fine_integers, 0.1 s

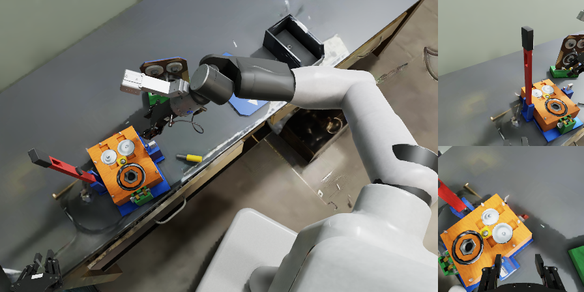R 520 -178 141, 55 37 -75, 39 -91 -16, 49. L 506 192 231, 56 -66 -50, -76 -65 0, 18. Camera 193 22 965, 16 -28 -95, -87 -49 0
51981,-17754,14101,-26616,-4607,-9254,4915,50577,19187,23077,21856,-10135,12639,1794

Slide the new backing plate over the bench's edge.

48542,-23773,12723,-27346,-1815,-10089,4926,50574,19185,23068,21856,-10138,12631,1769
